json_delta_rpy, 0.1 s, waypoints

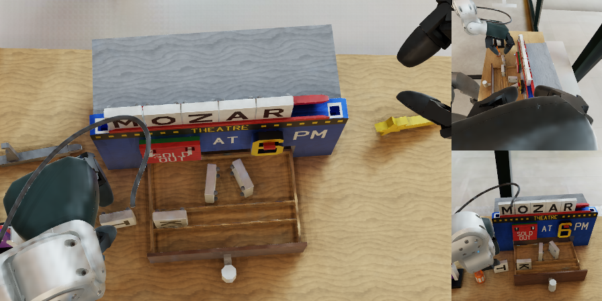R 379 -155 351, 10 80 -59, 99 -7 8, 22, tips -26 64 124, -26 93 122, -58 39 54. L 307 119 143, 4 -28 -96, 98 18 -1, 21, tips 13 66 125, 12 89 123, 46 35 50. Camera 144 -8 880, 31 0 -95, 2 -100 0

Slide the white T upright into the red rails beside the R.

{"right": {"position": {"x": 0.0, "y": 0.5, "z": 0.4}, "rotation": {"roll": 0.5, "pitch": 0.0, "yaw": 0.1}, "grip": 0.29, "thumb": {"thumb_x": 0.2, "thumb_y": 1.0, "thumb_z": -0.2}, "index": {"index_x": 0.5, "index_y": -1.5, "index_z": -0.4}}, "left": {"position": {"x": 1.8, "y": 2.6, "z": 0.1}, "rotation": {"roll": 0.4, "pitch": -0.4, "yaw": 0.6}, "grip": 0.28, "thumb": {"thumb_x": -0.2, "thumb_y": 1.0, "thumb_z": -0.3}, "index": {"index_x": -0.3, "index_y": -0.8, "index_z": -0.3}}}
